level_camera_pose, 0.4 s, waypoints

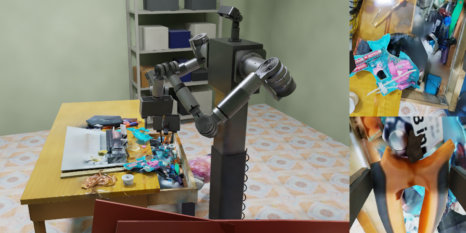R -45 845 1902, 0 100 0, -100 0 9, 56. L -99 647 1641, -10 97 23, 95 3 32, 80. Camera 855, 0 34 94, 100 0 0
R489711726500600500400500509056 L475662660490597523595503532080

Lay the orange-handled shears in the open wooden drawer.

R489716725500600500400500510015
